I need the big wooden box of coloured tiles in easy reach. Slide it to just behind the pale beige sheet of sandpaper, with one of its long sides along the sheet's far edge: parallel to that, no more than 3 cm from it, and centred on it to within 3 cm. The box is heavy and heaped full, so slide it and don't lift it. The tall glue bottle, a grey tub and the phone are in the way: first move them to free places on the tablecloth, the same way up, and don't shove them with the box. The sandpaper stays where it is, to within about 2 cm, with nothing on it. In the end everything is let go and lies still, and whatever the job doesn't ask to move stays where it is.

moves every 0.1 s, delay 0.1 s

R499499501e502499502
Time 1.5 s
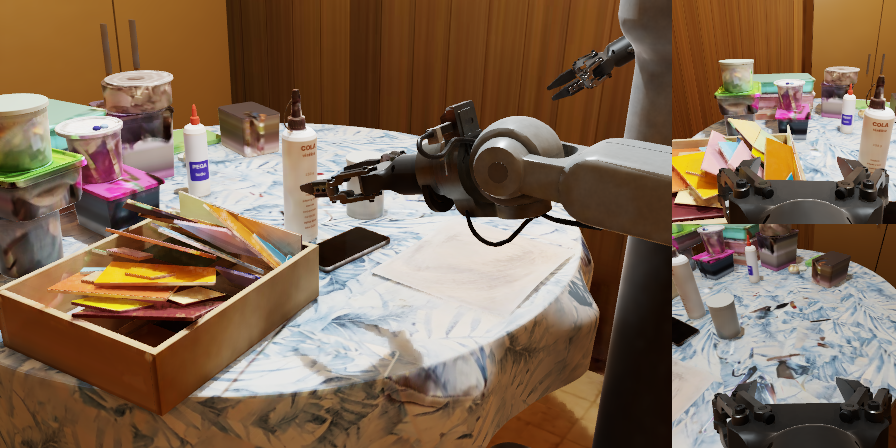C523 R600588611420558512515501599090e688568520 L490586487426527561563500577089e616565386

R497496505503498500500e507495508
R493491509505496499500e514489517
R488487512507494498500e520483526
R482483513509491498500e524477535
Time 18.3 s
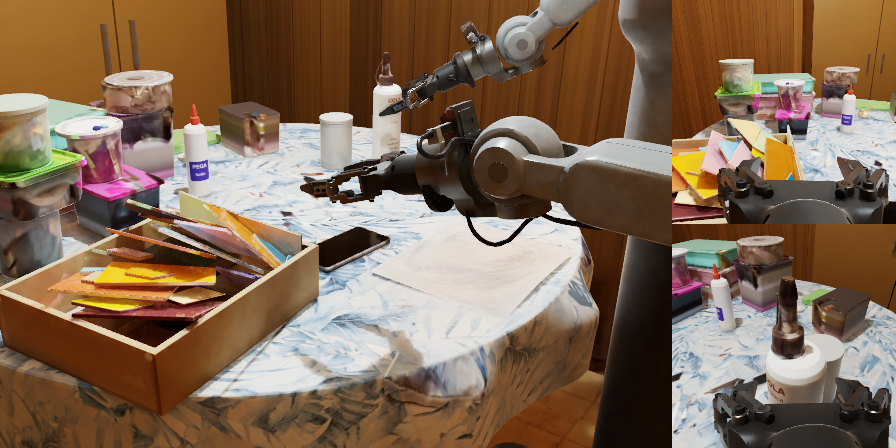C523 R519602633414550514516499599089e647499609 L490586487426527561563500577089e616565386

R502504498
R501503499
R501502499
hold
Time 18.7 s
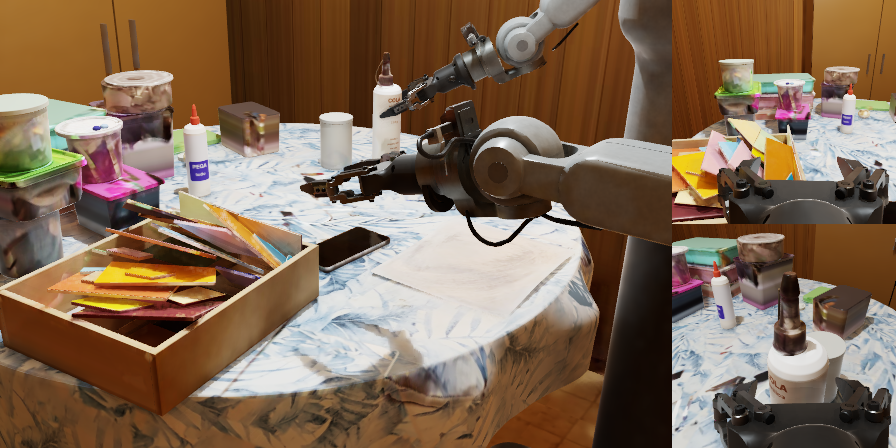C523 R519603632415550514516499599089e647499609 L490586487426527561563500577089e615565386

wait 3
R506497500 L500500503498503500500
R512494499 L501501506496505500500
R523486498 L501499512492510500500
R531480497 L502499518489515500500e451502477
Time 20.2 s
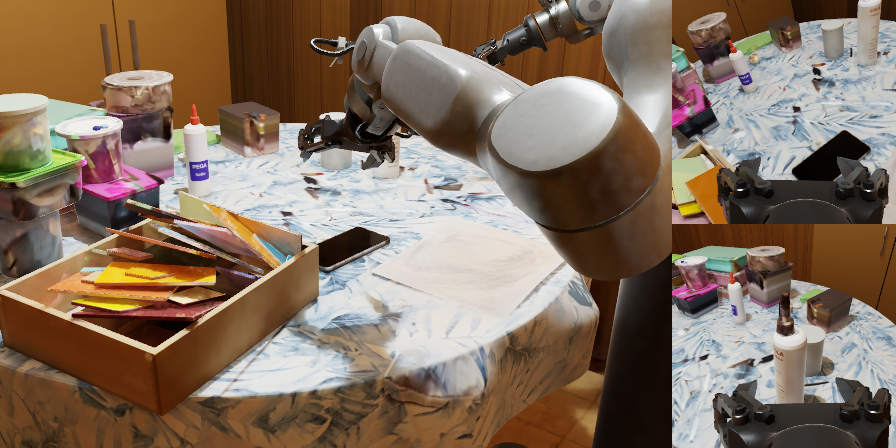C523 R553583629415551513515499599089e694507586 L495590509475564572597521515089e537543371

R505495501 L498519523480524500500e422441549
R503498501 L496522523479525501500e431448560
L493527524478526501500e442463570
L491530524479524502500e456476574
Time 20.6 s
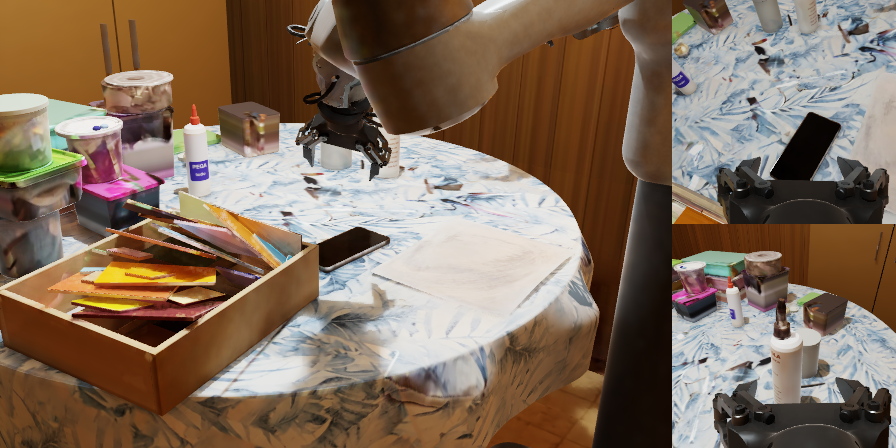C523 R555581629415550514516499599089e697508583 L498599520502583555594518470089e508524393

L493536523482521501500
L496540523483520500500
L494542519484517500500
L493540517486515500500
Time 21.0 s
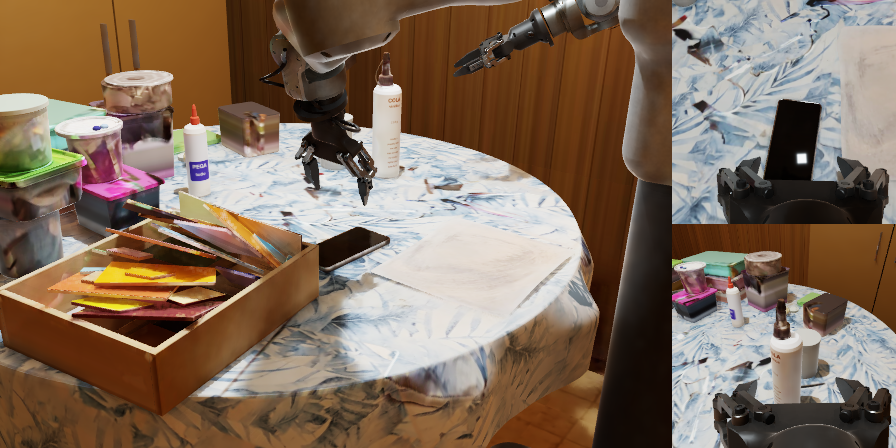C523 R555581629415550514516499599089e697509583 L499614530516594531579506439089e496520422

L493529510491509500500
L493517505495504501500
L495508500497502501500
L499502501
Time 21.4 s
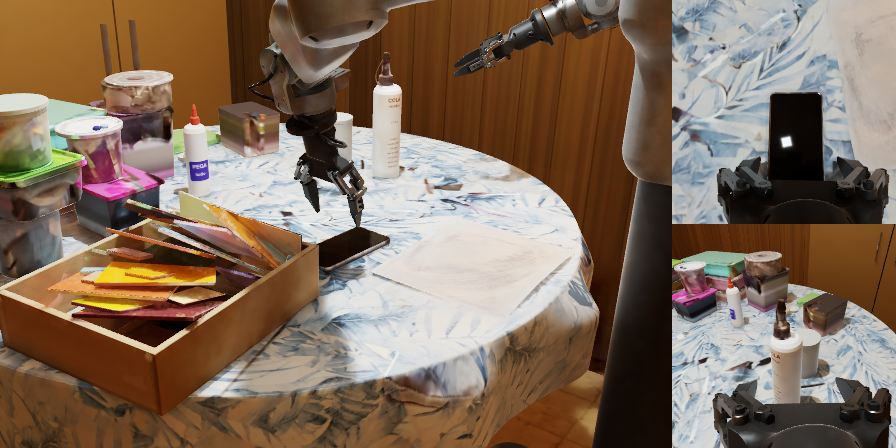C523 R555581629415550514516499599089e697509583 L497622533518596520573501432089e496520436

hold
hold
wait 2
L501508502
L503515505
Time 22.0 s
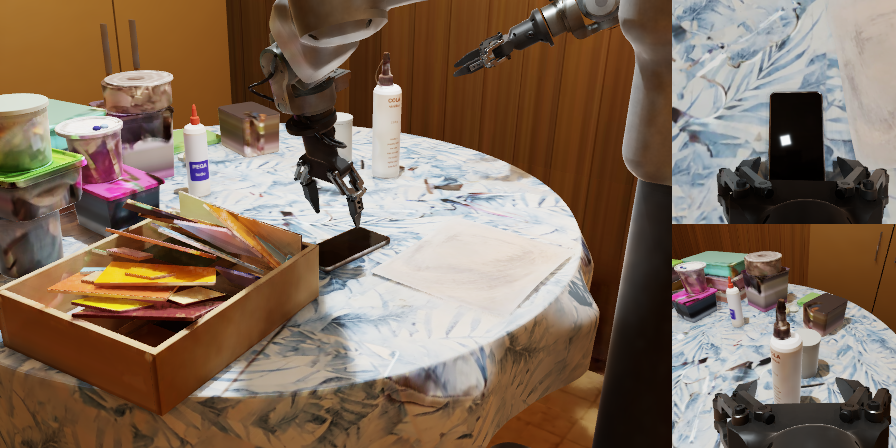C523 R555581629415550514516499599089e697509583 L496623534518596520573501431089e496521439

L505524505
L506528506
L505525504
L504519502
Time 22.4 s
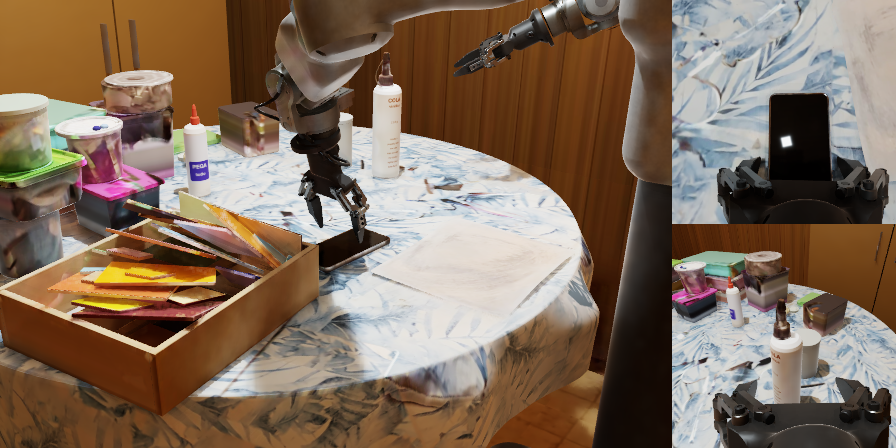C523 R555581629415550514516499599089e697509583 L499633536518596520573500431089e498525442

L501513501
L502511501
L501506501501500500460
L501503500501501500460
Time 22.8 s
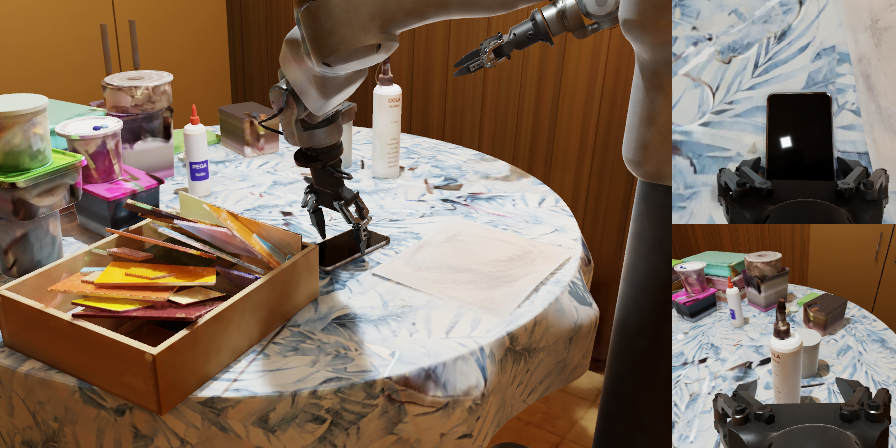C523 R555581629415550514516499599089e697509583 L500637537518596520573501431079e499527444

L500501500500500500460
L500501499500500500460
L500501499500500500460
L500495499
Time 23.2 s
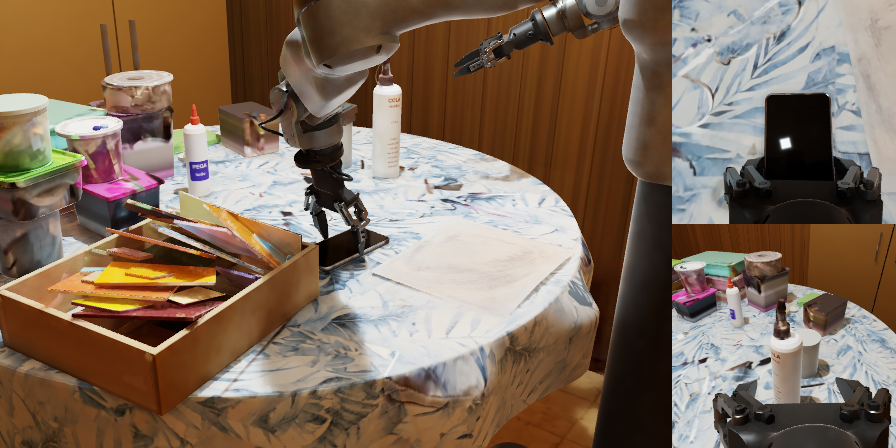C523 R555581629415550514516499599089e697509583 L499637537518596520572501431080e499527443

L500488499
L500479501
L500473503
L500479503
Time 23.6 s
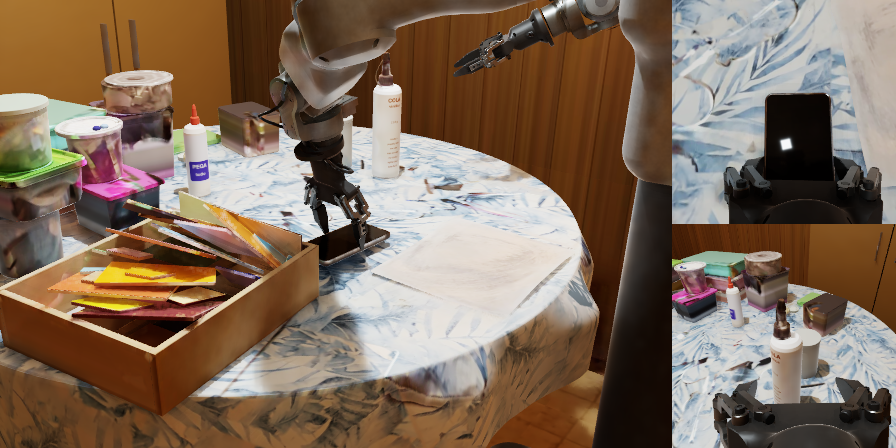C523 R555581629415550514516499599089e697509583 L500631536518596519572501431080e498525442

L500486502
L501493501
L500496502
L500497502
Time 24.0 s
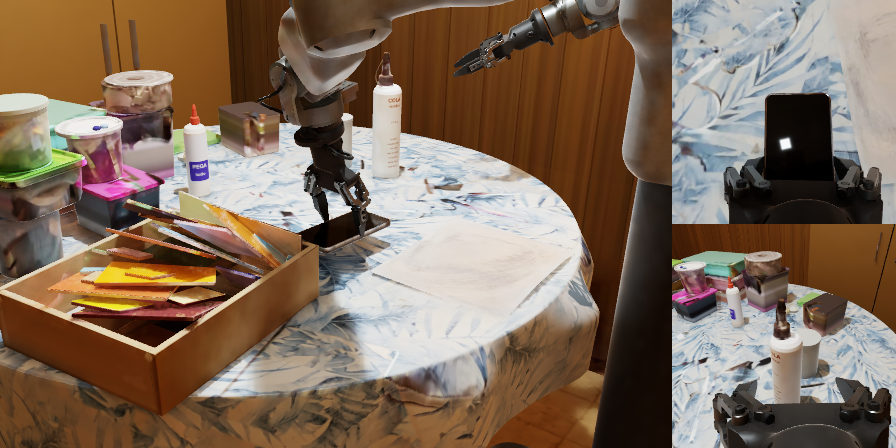C523 R555581629415550514516499599089e697509583 L500628536518596520572501431080e497523441

L500497501
L500497501
L500497502
L499498501
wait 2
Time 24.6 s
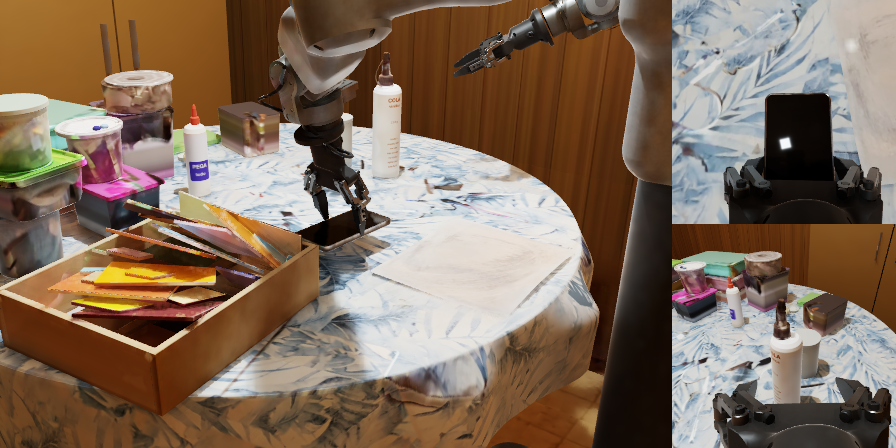C523 R555581629415550514516499599089e697509583 L500627536518596520572501431080e497523440

hold
L506500494
L513500488500499500490
L528500475500498500490
L540500464
L546501452500499499490
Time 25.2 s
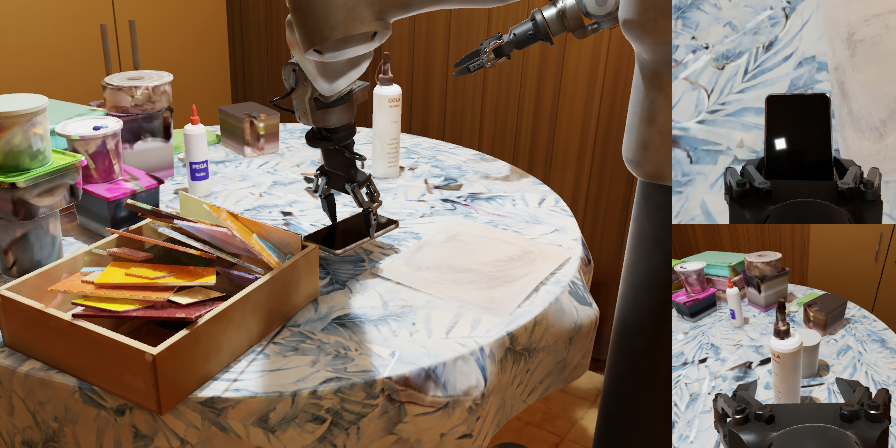C523 R555581629415550514516499599089e697509583 L507627527516597521575502434080e497523429

L545500447500498499490
L534500440500498498490
L523499438500499498490
L501500437500498500490
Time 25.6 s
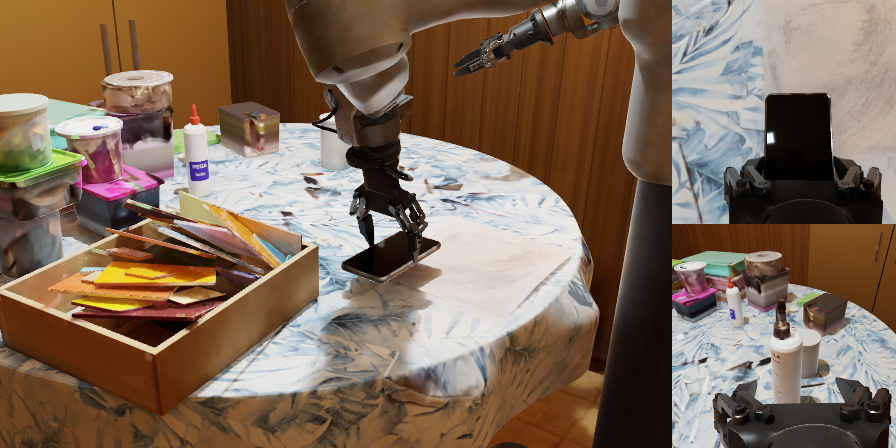C523 R555581629415550514516499599089e697509583 L519627503516596521578501437080e500522407

L487500439500498500490
L480508445500497500490
L479514453
L488521471
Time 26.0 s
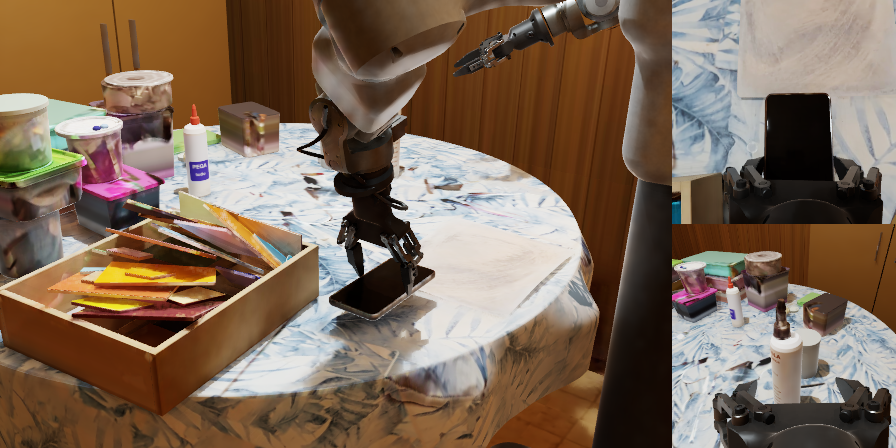C523 R555581629415550514516499599089e697509583 L512629481515596523579502439080e506517389

L495526486
L502520497
L502514498
L501507499500500500514
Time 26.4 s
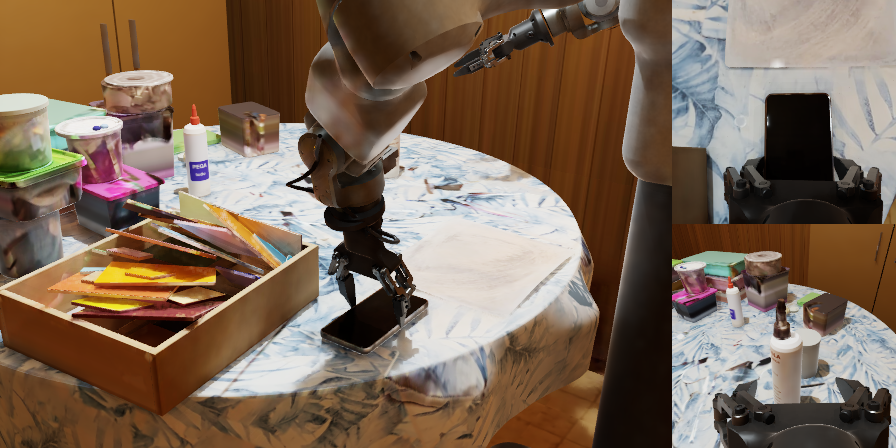C523 R555581629415550514516499599089e697509583 L511636477515596522580501440080e508518387

L501503499500500500511
L501502499500500500509
L501502499
L501502499
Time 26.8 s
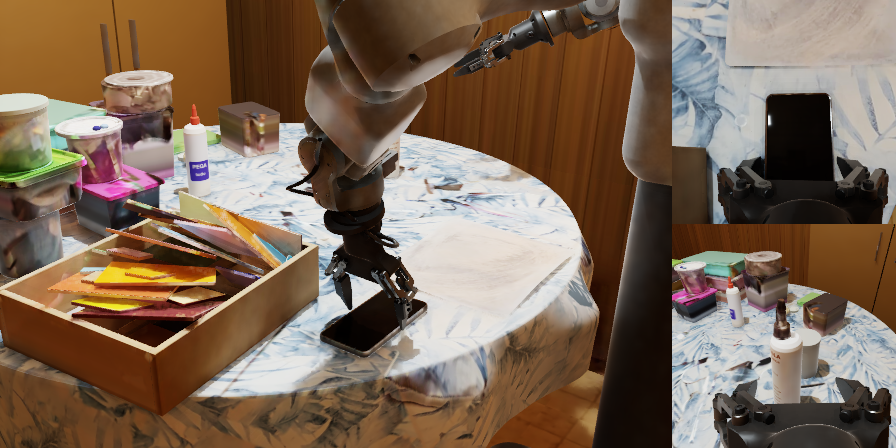C523 R555581629415550514516499599089e697509583 L511637477515596522580501440089e508518387

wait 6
L499492498
L498485496
L492471491
L488460487
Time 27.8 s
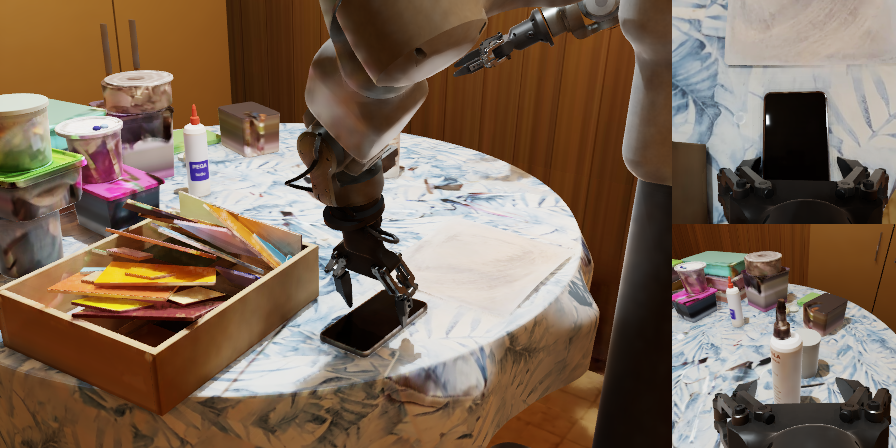C523 R555581629415550514516499599089e697509583 L510633475516596522580501440089e509516384

L476458476503499504500
L470462467505498506500
L468465459504498506500
L467465461504498506500
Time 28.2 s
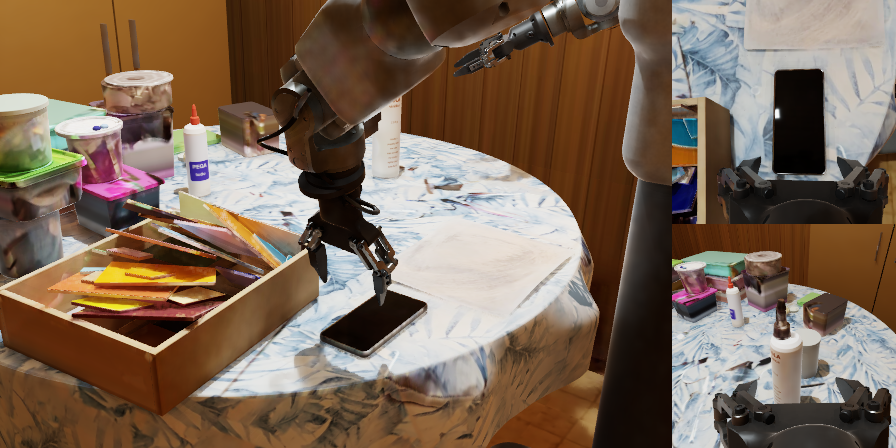C523 R555581629415550514516499599089e697509583 L499616461509596526580508441089e520506369

L463468462505498507500
L460470463505498507500
L453475465504497506500
L446480469504497507500
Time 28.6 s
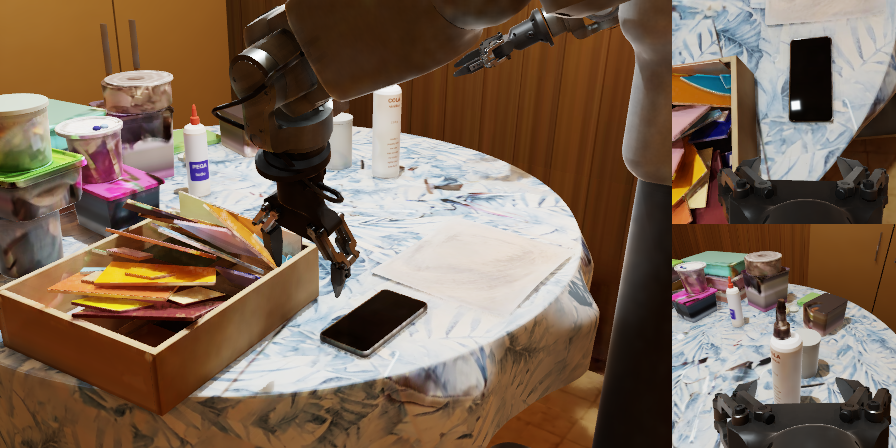C523 R555581629415550514516499599089e697509583 L485605447501595532580518443089e532502358

L441487475504497507500
L438492478504497506500
L435497485503498505500
L434501488503497505500
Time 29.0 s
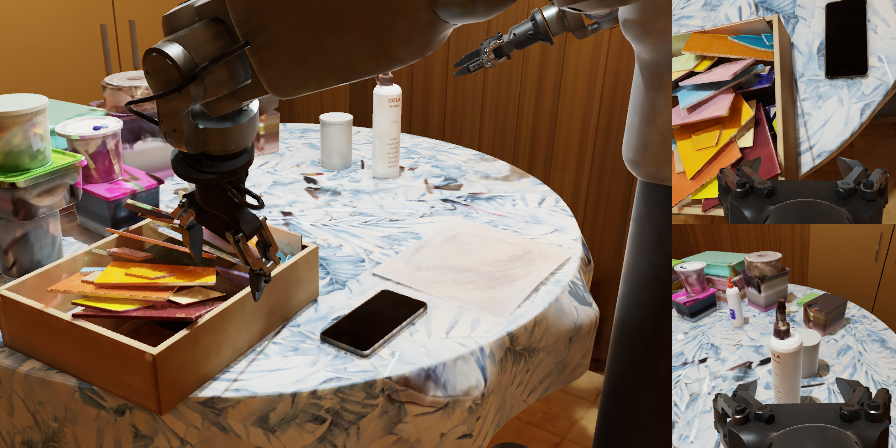C523 R555581629415550514516499599089e697509583 L459601437492592538579529447089e531502360

L434505493503497505500
L434508493502497504500e473517524
L435510495502498504500e471521529
L435511495503497504500
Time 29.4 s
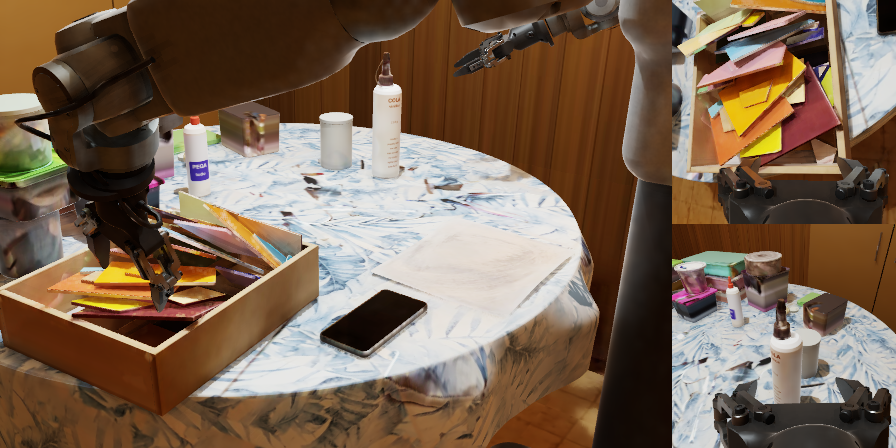C523 R555581629415550514516499599089e697509583 L433604437485590542578537449089e519507370

L439517496502497504500
L443521497502497504500
L463533500501497502500
L478542502500497501500
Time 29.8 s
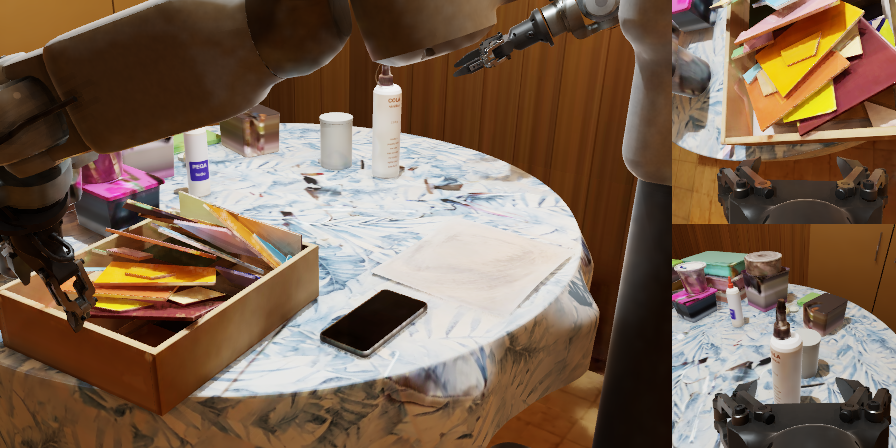C523 R555581629415550514516499599089e697509583 L411612438479587545577543452089e509515384

L495543505
L502539505e499522515
L504526502e501517508
L502514504
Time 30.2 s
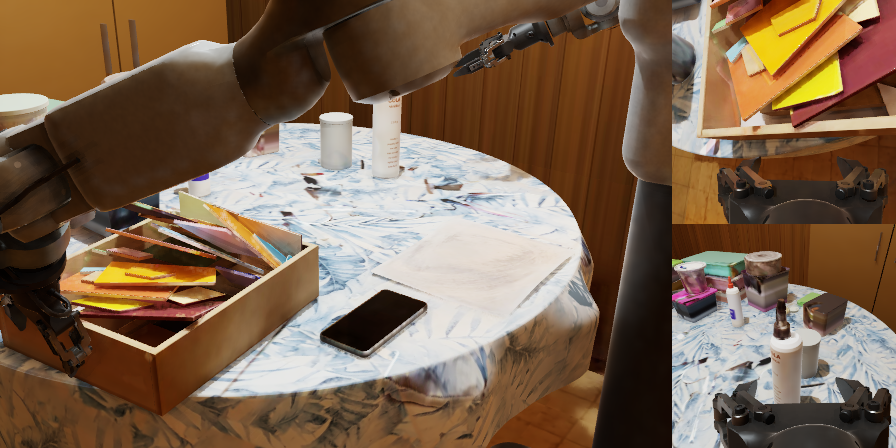C523 R555581629415550514516499599089e697509583 L411628440480587544577542452089e506523393

L499504502
hold
hold
hold
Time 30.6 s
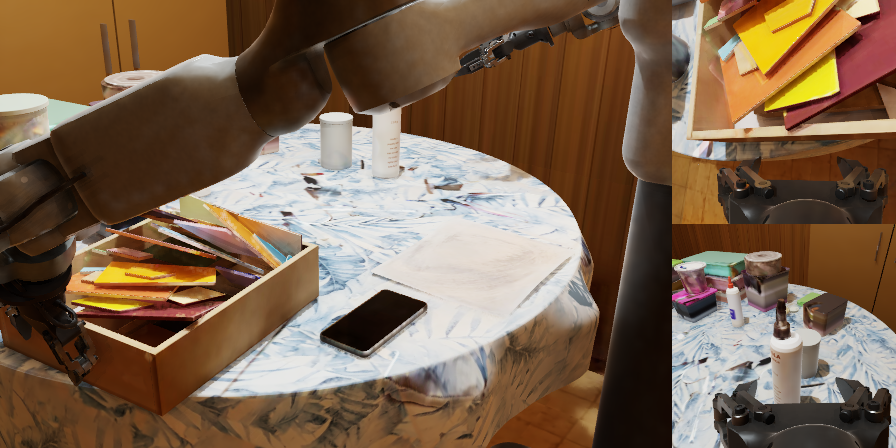C523 R555581629415550514516499599089e697509583 L411629440479587544577542453089e506525393

L504500507
L507501512
L509500514
L508499511
L507498510
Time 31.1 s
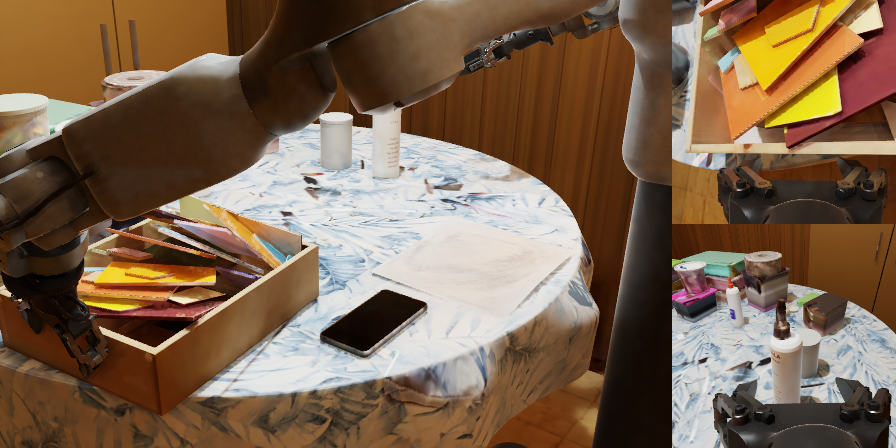C523 R555581629415550514516499599089e697509583 L413629444479587544577542453089e506524392

L507497511
L510498518
L513498524
L517498533502503499500
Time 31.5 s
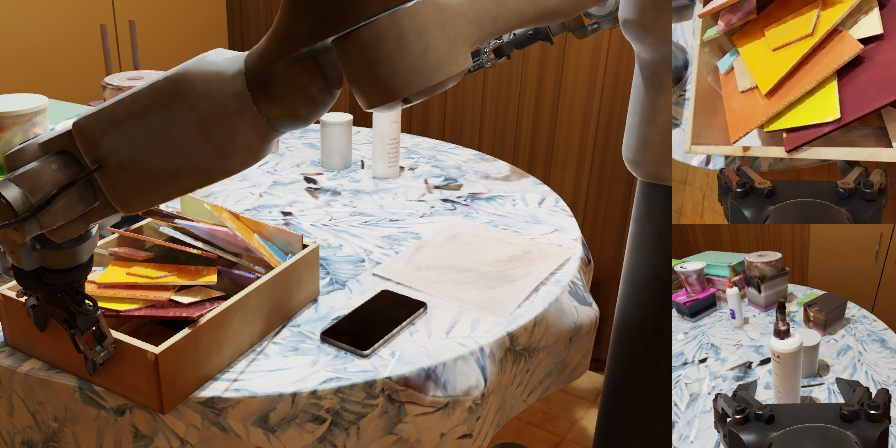C523 R555581629415550514516499599089e697509583 L415629445478588542578542454089e507523390

L519498538503504499500
L521498541502504500500
L522498540502503500500
L523498540502503499500
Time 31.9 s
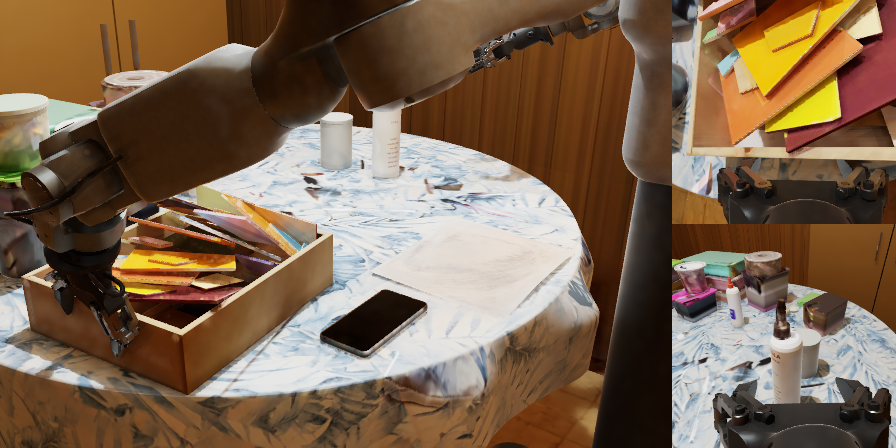C523 R555581629415550514516499599089e697509583 L420629457478588543577543453089e508523389

L524499540502503499500
L524499540502503499500e501508504
L525499542502504499500e500509506
L525498543502504499500
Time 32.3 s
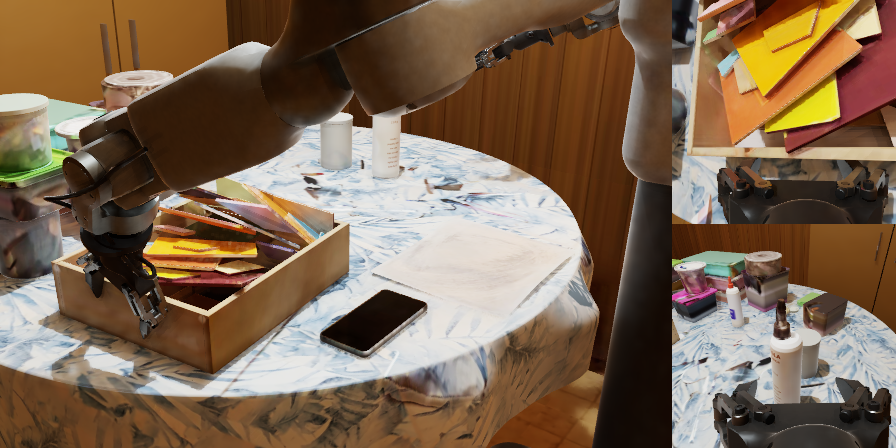C523 R555581629415550514516499599089e697509583 L427629468478588543577543452089e508524390

L525498542502504499500
L525498541502503499500
L524498540502503499500
L525498540502504499500
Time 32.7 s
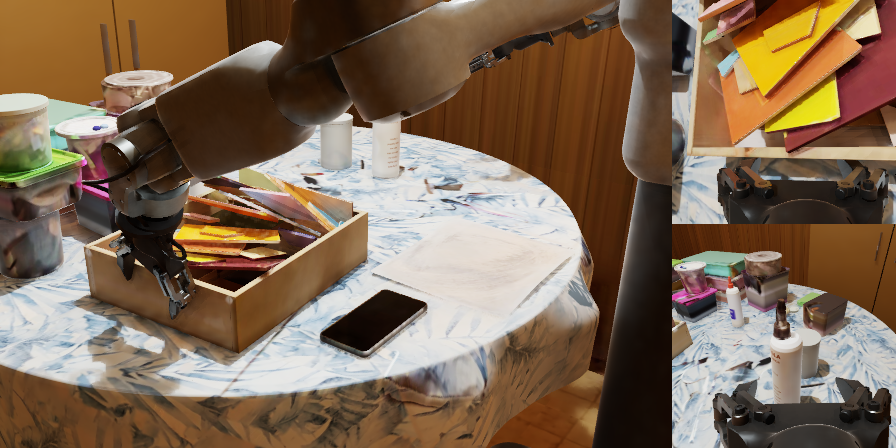C523 R555581629415550514516499599089e697509583 L433628480479587544576543451089e507526392

L526498540502504499500
L526498539501503499500
L526498539501503499500
L525497538502504499500e499511512
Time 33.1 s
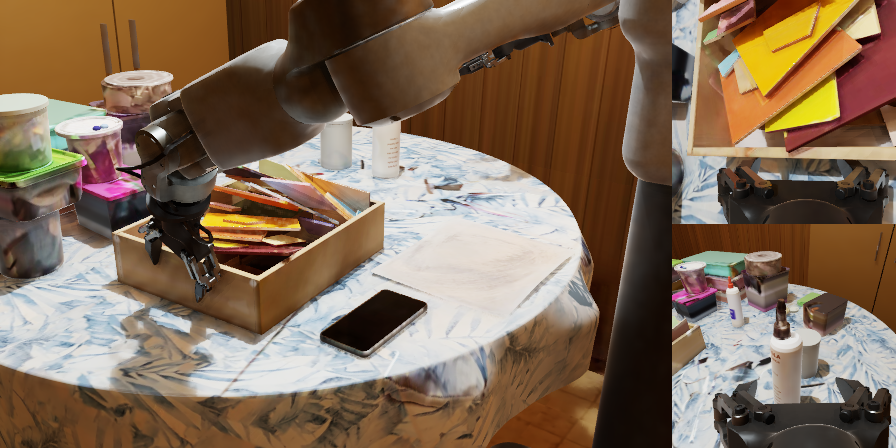C523 R555581629415550514516499599089e697509583 L440629492479588544575543450089e506528396

L525497536502504499500e500512511
L522498530502503498500
L519498526501503499500
L515498520
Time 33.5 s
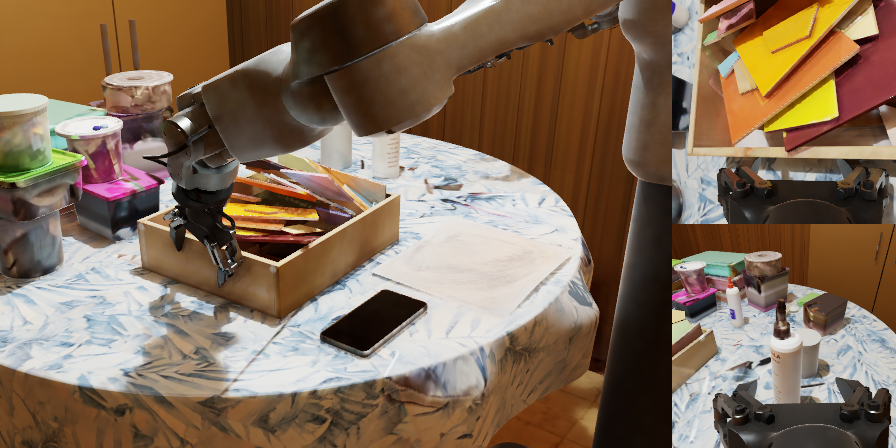C523 R555581629415550514516499599089e697509583 L445628501481587545574543449089e506531399

L513498517
L511498513
L509498510
L506498505
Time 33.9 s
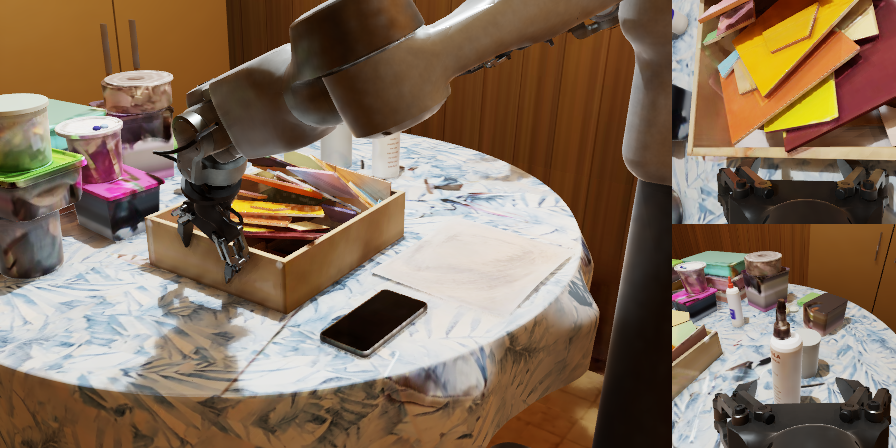C523 R555581629415550514516499599089e697509583 L447628504480587544574543448089e505531401

L503498501
L503499501
L503499502
L503499503
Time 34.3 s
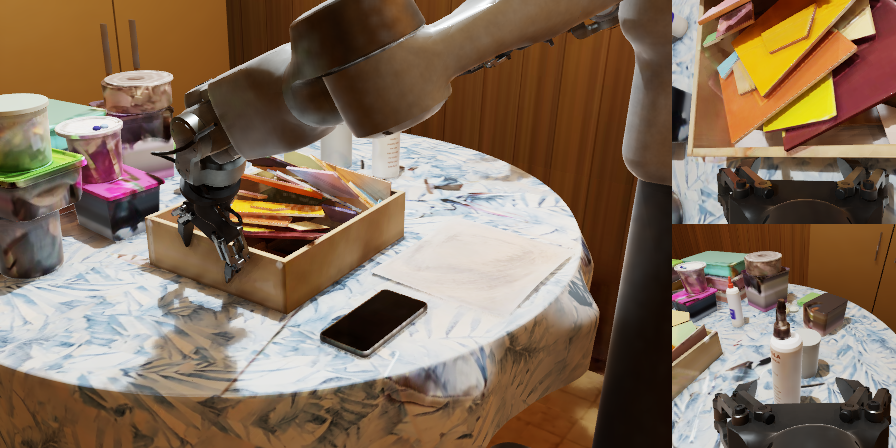C523 R555581629415550514516499599089e697509583 L447628503481587545574543448089e505531401

L503499503
L503499502
L503499503
L502499502
L502499502
L502499502
L502499502
L502500502
L501500502
L501500502
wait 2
L500499505
L499499509
L502499512
L504499511500500500500
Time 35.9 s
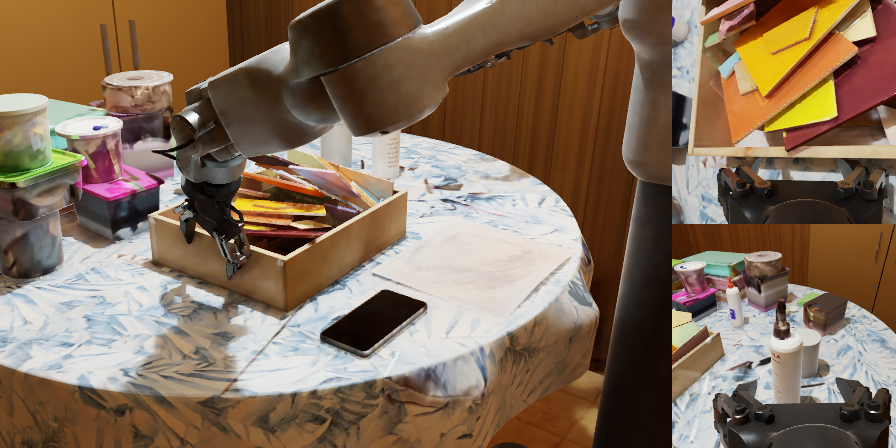C523 R555581629415550514516499599089e697509583 L448628507482587546574543447089e505532402

L505499513500502500500
L507499517
L511499523501503500500
L513500525500504500500
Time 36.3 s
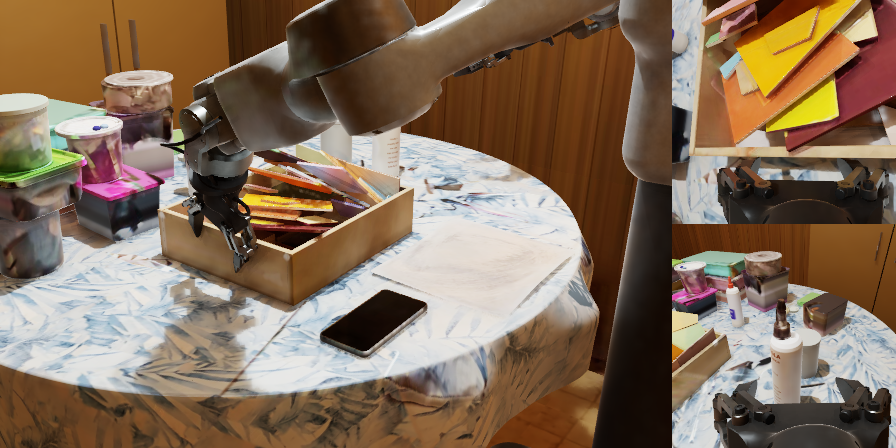C523 R555581629415550514516499599089e697509583 L451627513484587546572543445089e504533407

L514500526500505500500
L514500525500504500500
L514501523500503500500
L514501523500503500500
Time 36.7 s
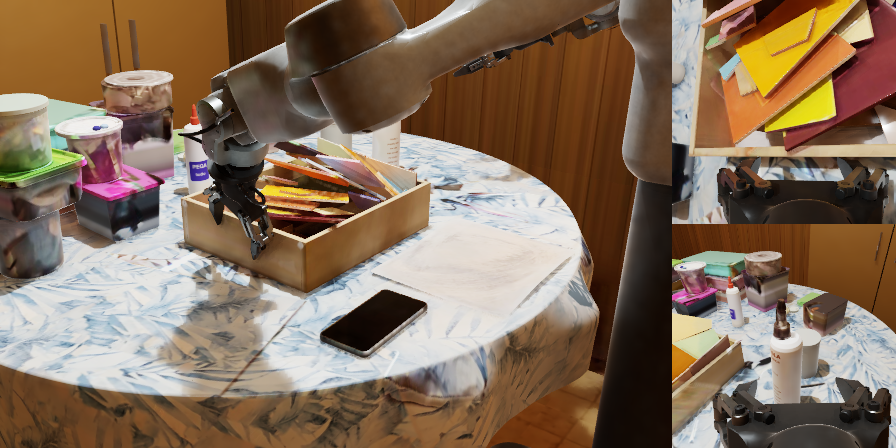C523 R555581629415550514516499599089e697509583 L457627524487587548569543441089e503534413

L517501522
L519500521
L522500519500498500500e504512510
L524500519500497500500e505513510
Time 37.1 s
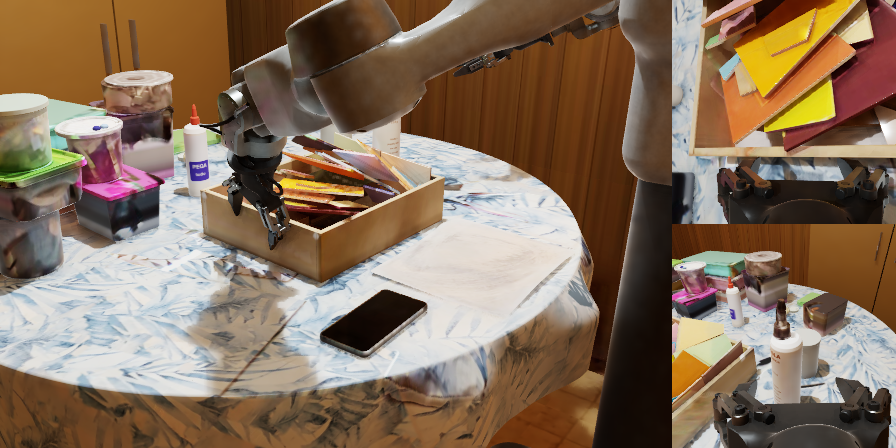C523 R555581629415550514516499599089e697509583 L464627532486587547568543441089e502536418

L523500518
L518500516500499500500
L512501511
L508501508
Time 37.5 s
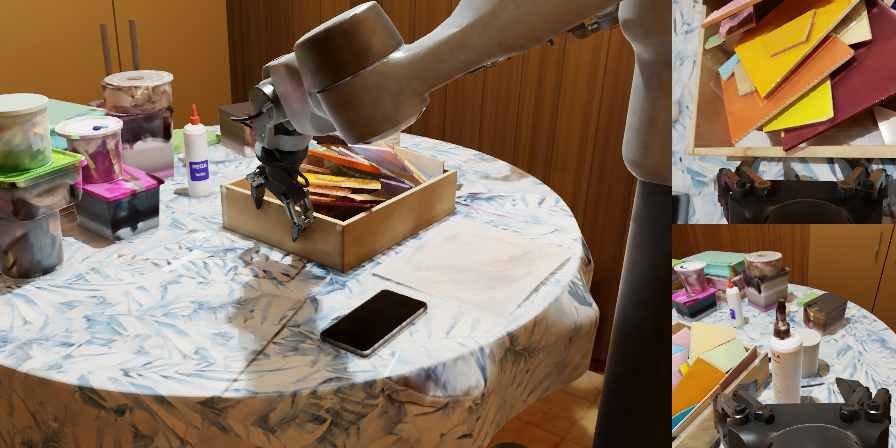C523 R555581629415550514516499599089e697509583 L471627538486587547570543442089e503539421

L504501504
hold
L495501493
L490501487
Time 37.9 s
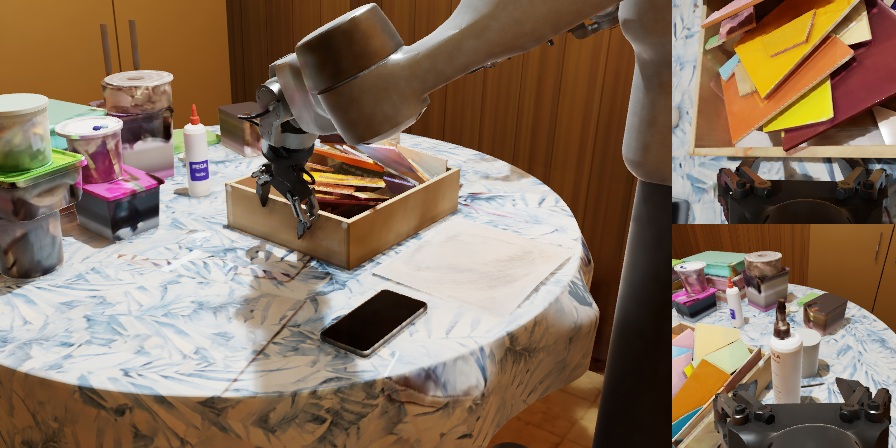C523 R555581629415550514516499599089e697509583 L473626540486587547570543442089e504539422

L490501488
L490502491
L492502493
L492502493
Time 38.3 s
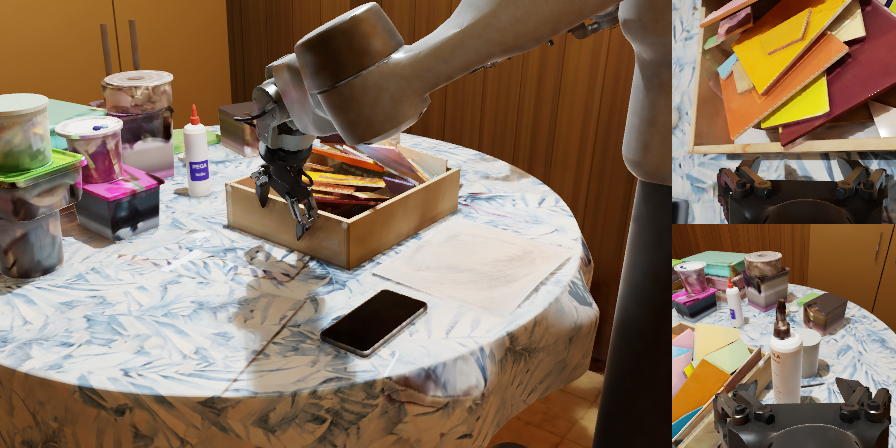C523 R555581629415550514516499599089e697509583 L472626539487587548569543442089e504539421

L492502493
L492502493
L494502495
L496502497
L497501498
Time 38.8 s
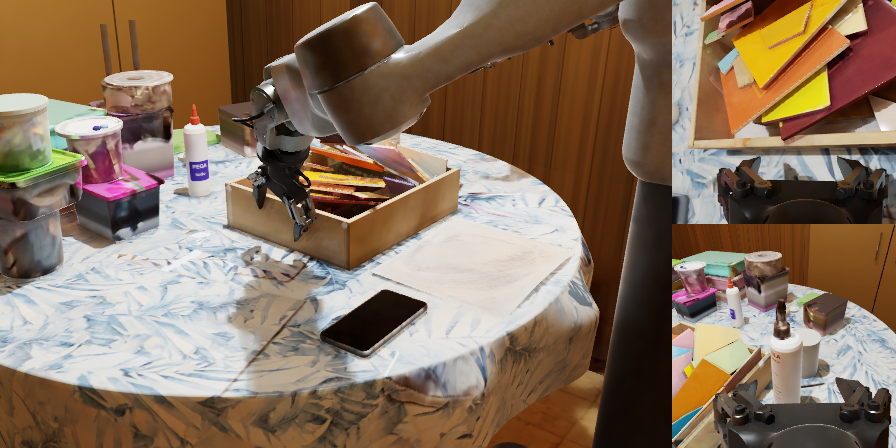C523 R555581629415550514516499599089e697509583 L471627538486587548569543442089e504539421

L498500499
hold
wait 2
L495497494
L491494488
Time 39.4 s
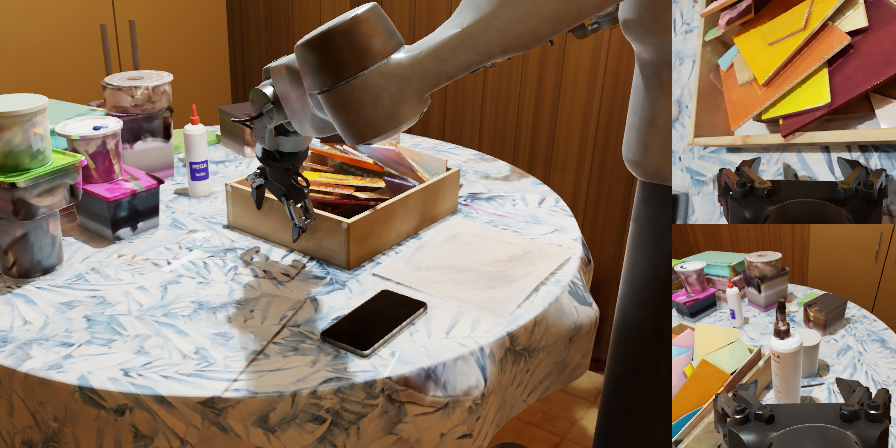C523 R555581629415550514516499599089e697509583 L470627536486587547570542442089e503538418

L492483477
L497472471
L503460466
L510454465
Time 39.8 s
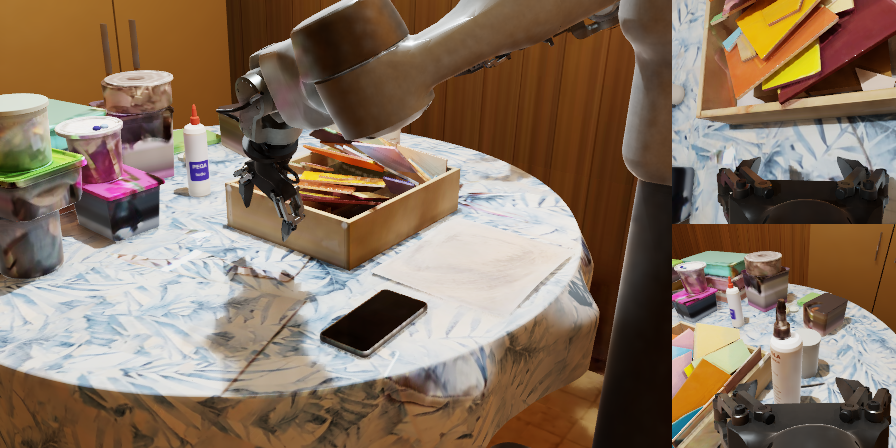C523 R555581629415550514516499599089e697509583 L467619525486588546570542443089e504534409

L512453465
L513454466
L510462472e511486467
L508469479e511490474
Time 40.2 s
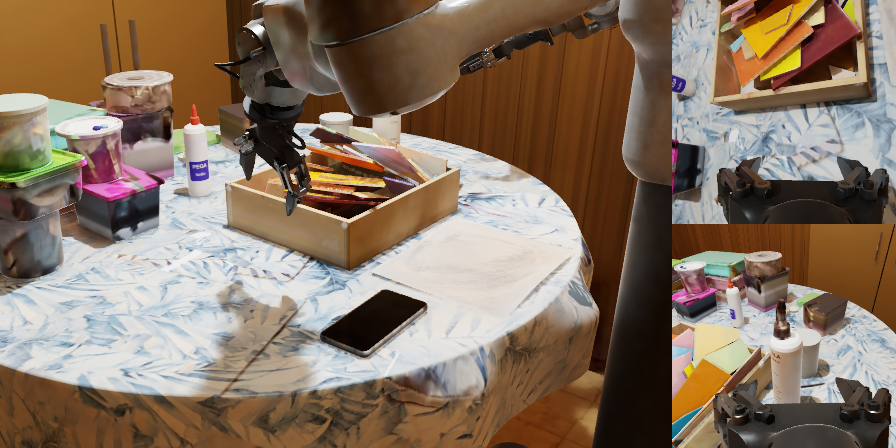C523 R555581629415550514516499599089e697509583 L471600508485587547570542443089e507524392

L507482487
L505489493
L504494498
L502497500
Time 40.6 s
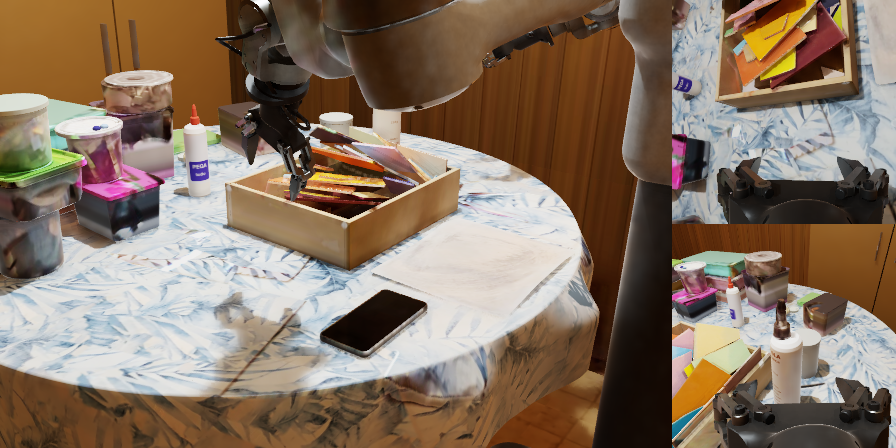C523 R555581629415550514516499599089e697509583 L472595504485587547570543442089e509522386

L502499501
L501499501
L501500501
hold
